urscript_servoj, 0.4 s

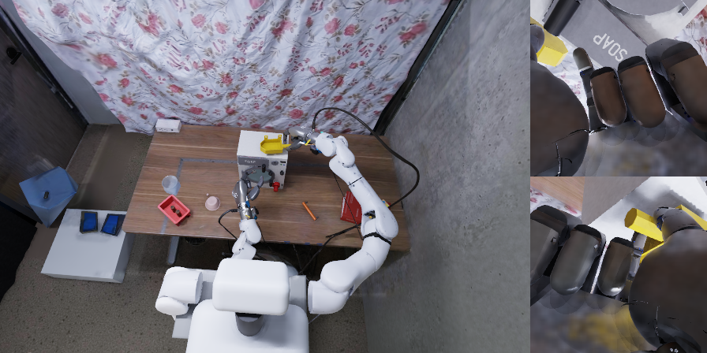R joints 8 -50 -55 -94 -2 -9 42, 670 -84 344, -3 29 -96, -99 -15 -1, 14, tips -58 -150 229, -60 -175 228, -25 -141 141, -5 -144 132, 11 -151 128. L joints 72 -1 30 -114 40 16 43, 543 34 277, 80 -57 -17, 58 81 0, 31, tips -71 143 216, -72 186 220, -35 149 126, -21 153 116, -2 162 108. Camera -126 -21 1383, 52 2 -86, 7 -100 2
servoj([0.1474, -0.8786, -0.9653, -1.6322, -0.0400, -0.1501, 0.7407]) # right
rq_move(218) # right
set_thumb([-0.058, -0.150, 0.229]) # right
set_index([-0.060, -0.175, 0.228]) # right
set_middle([-0.025, -0.141, 0.141]) # right
set_ring([-0.005, -0.144, 0.132]) # right
set_little([0.011, -0.151, 0.128]) # right
servoj([1.2532, -0.0231, 0.5187, -1.9839, 0.6959, 0.2856, 0.7497]) # left
rq_move(171) # left
set_thumb([-0.071, 0.143, 0.216]) # left
set_index([-0.072, 0.186, 0.220]) # left
set_middle([-0.035, 0.149, 0.126]) # left
set_ring([-0.021, 0.153, 0.116]) # left
set_little([-0.002, 0.162, 0.108]) # left

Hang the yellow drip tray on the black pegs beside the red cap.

servoj([0.0238, -1.1345, -0.8771, -1.9509, 0.0643, -0.2420, 0.7017]) # right
rq_move(255) # right
set_index([-0.060, -0.174, 0.228]) # right
rq_move(163) # left
set_thumb([-0.071, 0.144, 0.216]) # left
set_middle([-0.035, 0.149, 0.125]) # left
